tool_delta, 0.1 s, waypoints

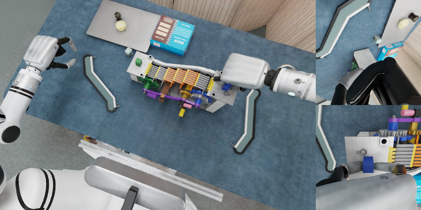R 221 537 202, 0 100 0, -91 0 40, 17, tips 3 100 118, -8 118 144, -14 81 85, -30 80 74, -46 82 66. L -285 564 321, 68 69 24, 14 -45 88, 25, tips 8 97 121, 27 120 144, 22 86 74, 40 82 70, 57 84 62. Camera 751, 1 97 25, 100 -1 0

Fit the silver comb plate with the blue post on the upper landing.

R502505500500500499483t500500500l500500500 L501500500500499500505t500501499i500498499l500500500
